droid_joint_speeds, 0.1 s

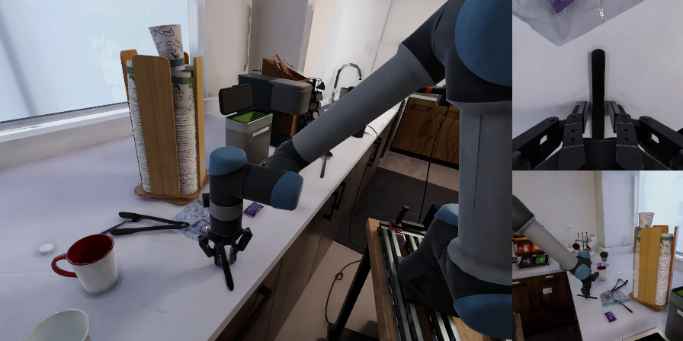R joints -181 -68 118 -140 -90 53, 513 120 21, -1 0 -100, -81 -58 1, 28. Camera 339 538 536, 23 -84 -48, -95 -30 8

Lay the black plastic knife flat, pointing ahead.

[0.00, 0.00, 0.00, 0.00, 0.00, 0.00, 0.68]
